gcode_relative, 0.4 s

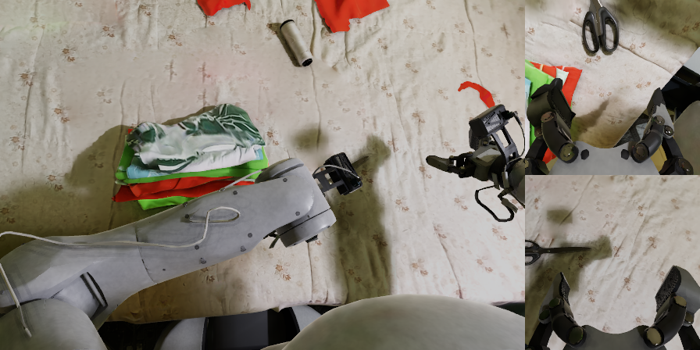R 419 -343 163, 66 36 -66, 48 -87 0, 121. L 287 -13 133, 13 -30 -95, -90 -43 1, 106. Camera 148 198 854, 28 -19 -94, -6 -98 18

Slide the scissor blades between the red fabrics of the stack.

T1 G91 G1 X0.0 Y0.0 Z0.0 A0.0 B0.0 C0.0 S119.8
T2 G91 G1 X13.8 Y-31.0 Z-22.0 A-0.1 B-0.2 C2.2 S106.5
